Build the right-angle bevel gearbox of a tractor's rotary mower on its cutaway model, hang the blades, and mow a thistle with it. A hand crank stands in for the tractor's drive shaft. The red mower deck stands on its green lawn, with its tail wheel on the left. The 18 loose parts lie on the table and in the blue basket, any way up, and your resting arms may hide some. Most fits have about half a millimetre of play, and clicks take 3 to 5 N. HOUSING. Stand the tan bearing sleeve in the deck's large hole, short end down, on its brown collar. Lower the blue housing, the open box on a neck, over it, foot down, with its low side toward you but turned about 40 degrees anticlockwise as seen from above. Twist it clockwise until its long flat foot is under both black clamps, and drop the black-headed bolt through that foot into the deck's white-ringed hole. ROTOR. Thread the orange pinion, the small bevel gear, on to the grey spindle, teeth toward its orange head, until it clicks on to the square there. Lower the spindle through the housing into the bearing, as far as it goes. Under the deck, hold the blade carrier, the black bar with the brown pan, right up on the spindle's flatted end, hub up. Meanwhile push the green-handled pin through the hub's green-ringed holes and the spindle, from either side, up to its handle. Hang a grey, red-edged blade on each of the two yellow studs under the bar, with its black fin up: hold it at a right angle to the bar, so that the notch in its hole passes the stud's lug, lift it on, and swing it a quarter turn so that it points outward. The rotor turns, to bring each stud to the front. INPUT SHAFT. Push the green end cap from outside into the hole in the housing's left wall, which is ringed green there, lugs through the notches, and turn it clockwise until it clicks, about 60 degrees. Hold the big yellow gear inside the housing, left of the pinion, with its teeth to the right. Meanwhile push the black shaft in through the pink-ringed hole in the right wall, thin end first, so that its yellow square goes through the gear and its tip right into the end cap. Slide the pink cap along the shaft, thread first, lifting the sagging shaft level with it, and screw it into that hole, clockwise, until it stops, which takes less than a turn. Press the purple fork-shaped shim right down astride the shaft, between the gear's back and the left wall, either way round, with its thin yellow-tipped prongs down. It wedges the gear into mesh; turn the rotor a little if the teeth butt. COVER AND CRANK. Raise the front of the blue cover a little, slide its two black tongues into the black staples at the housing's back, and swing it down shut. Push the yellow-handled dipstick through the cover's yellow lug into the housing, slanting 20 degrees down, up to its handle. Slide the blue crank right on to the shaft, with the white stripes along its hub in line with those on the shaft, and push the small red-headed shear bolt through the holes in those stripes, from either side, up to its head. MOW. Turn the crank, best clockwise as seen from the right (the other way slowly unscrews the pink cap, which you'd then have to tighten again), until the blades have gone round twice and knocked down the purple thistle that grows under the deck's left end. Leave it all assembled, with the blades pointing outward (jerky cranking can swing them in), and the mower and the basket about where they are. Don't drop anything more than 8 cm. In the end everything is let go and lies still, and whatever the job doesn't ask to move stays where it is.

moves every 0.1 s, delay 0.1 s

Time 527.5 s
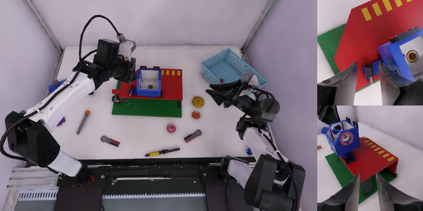C562 R549646346420487559559501581025 L471659370541570558588487454031

L487528476463504507500
L486527472462504506500
L486525470462503505500
L489526469467502504500
